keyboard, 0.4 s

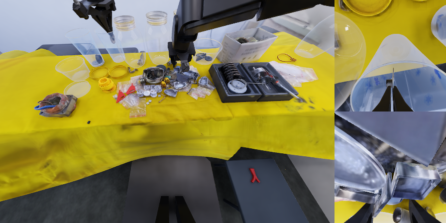R 51 276 418, -4 96 26, -99 -1 -11, 39. L -244 176 494, 0 100 3, -99 0 17, 2. Base. Camera 289, 0 87 50, 100 1 0

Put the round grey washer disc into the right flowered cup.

R> a2 r2 x1 L> d1 f12 x2
